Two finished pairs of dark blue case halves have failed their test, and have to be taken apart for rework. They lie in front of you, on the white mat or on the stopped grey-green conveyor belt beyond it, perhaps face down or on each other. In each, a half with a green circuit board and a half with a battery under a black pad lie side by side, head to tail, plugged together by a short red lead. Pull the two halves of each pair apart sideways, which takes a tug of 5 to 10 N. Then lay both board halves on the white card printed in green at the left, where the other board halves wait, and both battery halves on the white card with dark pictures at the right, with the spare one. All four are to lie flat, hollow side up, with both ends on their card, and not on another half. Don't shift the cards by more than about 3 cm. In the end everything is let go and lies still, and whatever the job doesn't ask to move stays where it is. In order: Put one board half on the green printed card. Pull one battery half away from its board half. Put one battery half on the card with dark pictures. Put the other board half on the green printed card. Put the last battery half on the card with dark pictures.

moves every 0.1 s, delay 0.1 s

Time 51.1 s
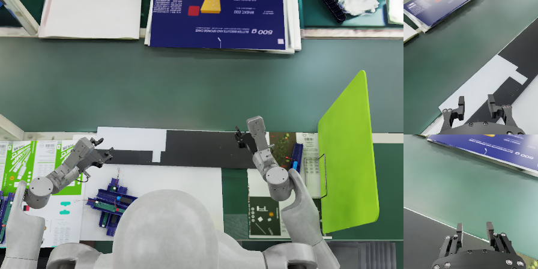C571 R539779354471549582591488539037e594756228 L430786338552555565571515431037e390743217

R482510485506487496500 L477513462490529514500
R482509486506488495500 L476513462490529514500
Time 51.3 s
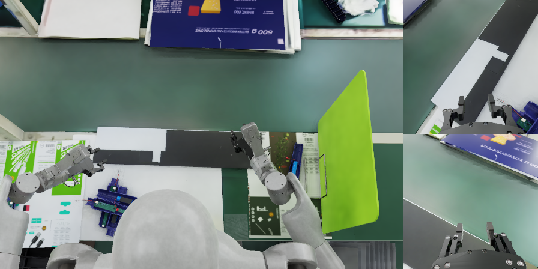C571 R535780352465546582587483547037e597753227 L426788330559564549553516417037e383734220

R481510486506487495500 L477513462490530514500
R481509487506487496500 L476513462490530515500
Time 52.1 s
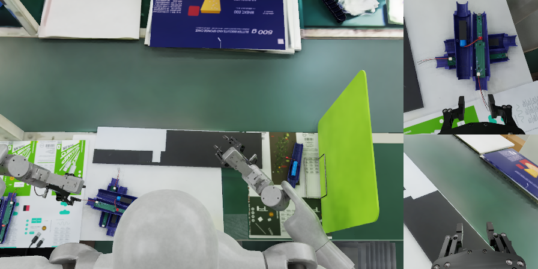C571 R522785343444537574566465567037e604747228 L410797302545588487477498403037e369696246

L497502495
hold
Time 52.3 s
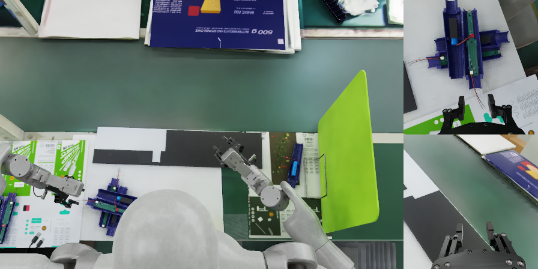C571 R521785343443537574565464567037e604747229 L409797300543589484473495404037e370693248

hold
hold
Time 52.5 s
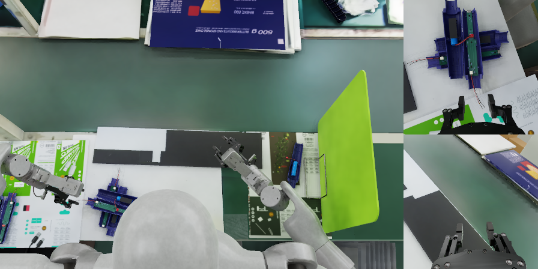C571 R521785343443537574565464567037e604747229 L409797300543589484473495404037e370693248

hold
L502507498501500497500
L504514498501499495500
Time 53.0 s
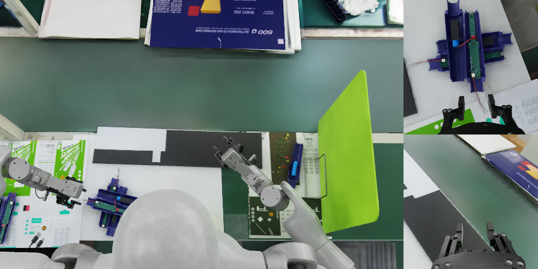C571 R521785342443537574565464567037e605746229 L411801301548587486474499403037e370692251

L507525492
L506521494
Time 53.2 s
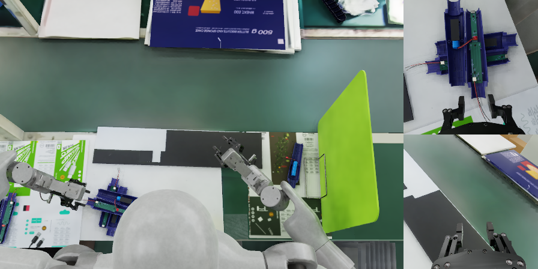C571 R521785342443537574565464567037e605746229 L413806300550586487475500403037e371692256

L504514497
L502510497
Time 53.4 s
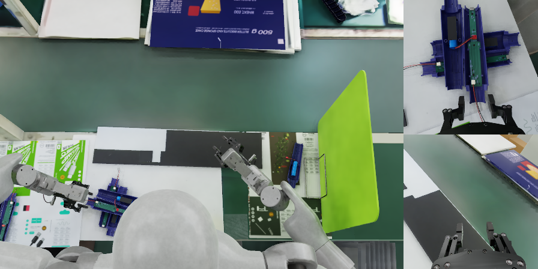C571 R521785342443537574565464567037e605746229 L414810299550586487475500403037e372691260

L501505499499500500494
L501502500499500500494
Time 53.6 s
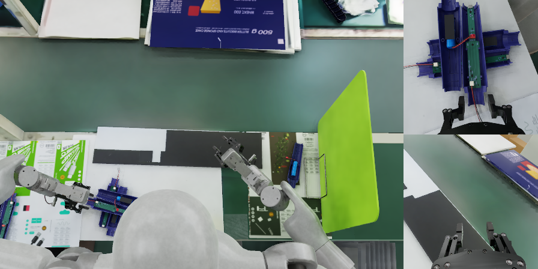C571 R521785342443537574565464567037e605746229 L414811299550586486475499403037e372692262

L501500501500500500495e499503497
Le499503496
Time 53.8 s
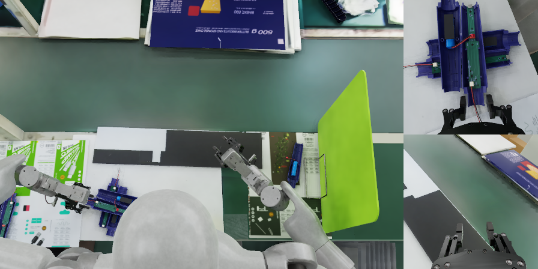C571 R521785342443537574565464567037e605746229 L414812299550586486475499403032e372692263

hold
hold
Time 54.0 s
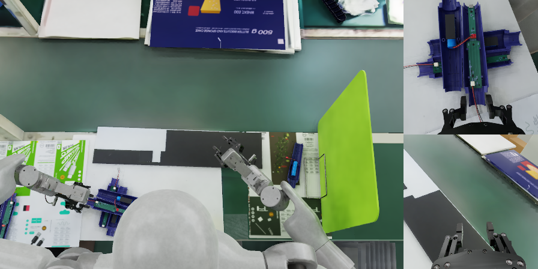C571 R521785342443537574565464567037e605746229 L414811299550586486475499403031e372692262

hold
L500500500500500500469
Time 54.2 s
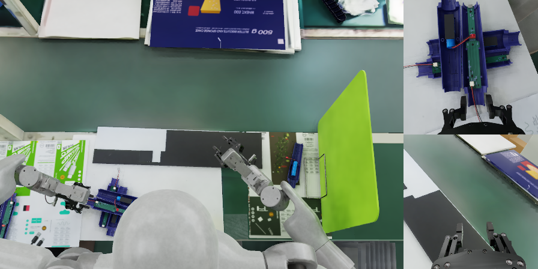C571 R521785342443537574565464567037e605746229 L414812299550586486475499403031e372692262

L500500500500500500469
L500500500500500500477
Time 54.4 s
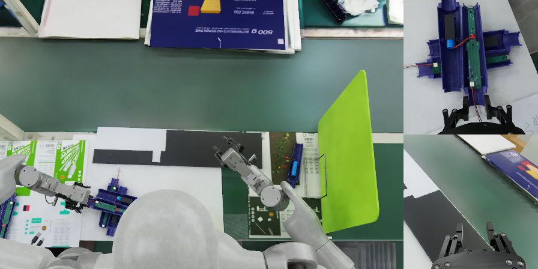C571 R521785342443537574565464567037e605746229 L414812299550586486475499403024e372692262

L500500500500500500477
L500500499500500500477
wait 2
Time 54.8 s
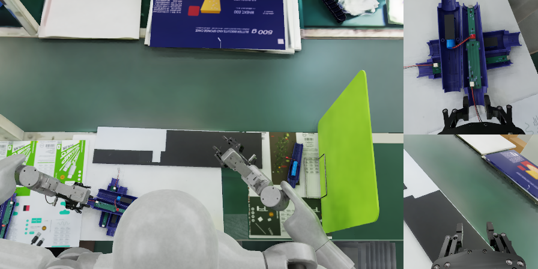C571 R521785342443537574565464567037e605746229 L414812299550586486475499403024e372692262

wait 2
R499500500501499500500 L500495500
R498500499 L500490500
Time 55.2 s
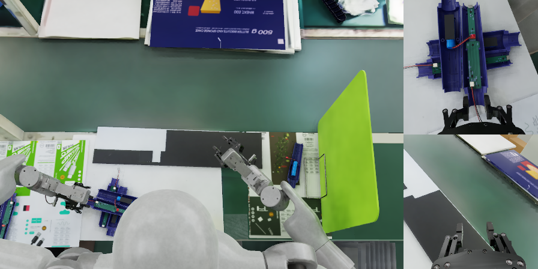C571 R521785342443536574565464567037e605746229 L414811298550586486475499403024e372692261

R496501498501497499500 L502480503
R494501497502496499500 L504473505503500500490
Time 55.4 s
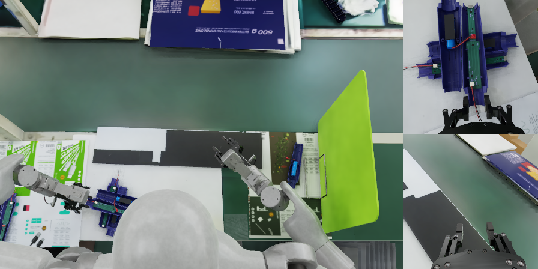C571 R520785342442536573564464568037e605746229 L414809298549586485475498403024e371693258

R491502495504494498500 L515472519510499501490
R487503493505491498500 L527474530516498501490
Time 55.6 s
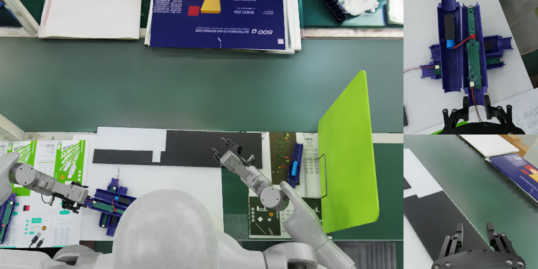C571 R519786341440535572561462569037e605746229 L414804299548587487474500403024e370695250

R484504491506489497500 L539478541521499501490
R482504490507488496500 L547481548525498502490e500499501
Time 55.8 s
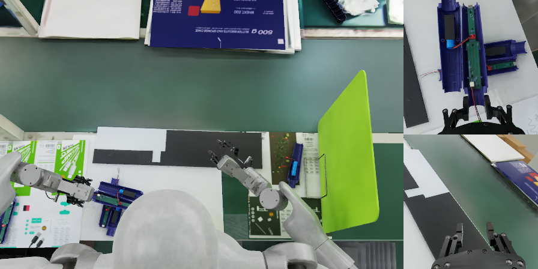C571 R516787339436534569555458572037e605746230 L420800305547588499476511404024e369700243

R480505488508487496500 L546484545525499505490e501474525
R479505488509486496500 L548487540524500504490
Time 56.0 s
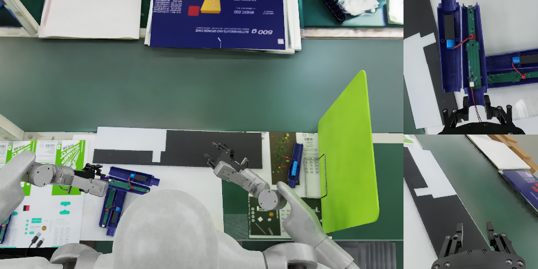C571 R512788337431532565547452574037e606746232 L429796317544588517478529407024e369698245

R479505488508485496500 L543488537523501505490
R479504489508485496500 L543490534521501505490
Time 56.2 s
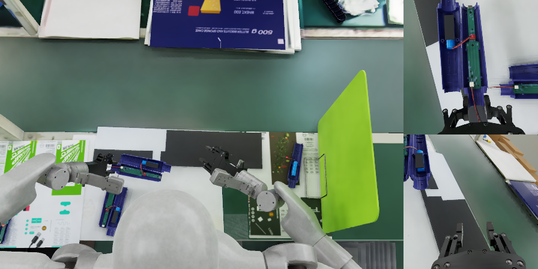C571 R508789334425531559538447576037e606747234 L438792326541585534478546414024e370692253

R485502493507490498500 L533494523514501504490
R490501496505494499500 L524498512508501502490
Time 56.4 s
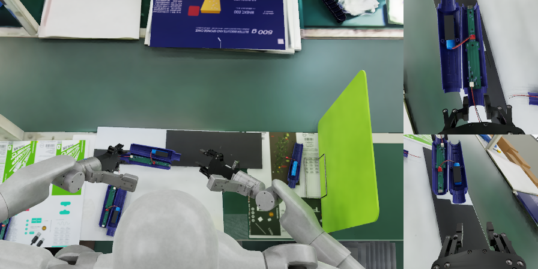C571 R504790331421530553529442576037e605747236 L445790333538580546476557421024e373688263

R495500499502497499500 L512500505504500501490e502506509
R497499500 L505501500e499506500
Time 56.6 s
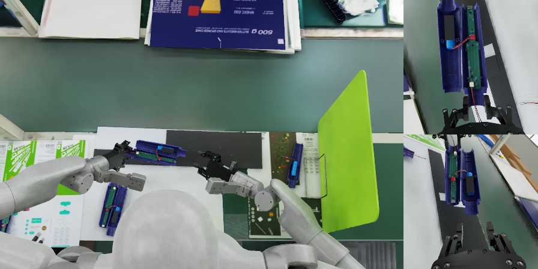C571 R502791330419530551525440575037e605748237 L449790336537578550475560424024e374687268

R499498501
R499498501
